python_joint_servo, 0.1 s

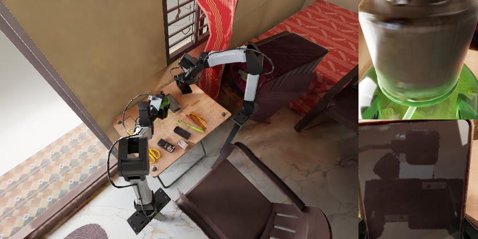R joints 28 102 78 -40 4 48, 383 -211 123, 41 14 -90, -30 -91 -28, 77. L joints -41 107 58 31 28 8, 333 2 164, 31 -91 -28, -94 -33 1, 65. Camera -152 353 946, 38 -37 -85, -70 -71 0
right.servo_j([0.488, 1.781, 1.361, -0.703, 0.073, 0.839])
right.gripper.move(0.077)
left.servo_j([-0.717, 1.863, 1.008, 0.534, 0.496, 0.148])
left.gripper.move(0.065)

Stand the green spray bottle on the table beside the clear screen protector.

right.servo_j([0.503, 1.742, 1.313, -0.620, 0.098, 0.901])
right.gripper.move(0.036)
left.servo_j([-0.627, 1.828, 0.978, 0.528, 0.616, 0.204])
left.gripper.move(0.024)
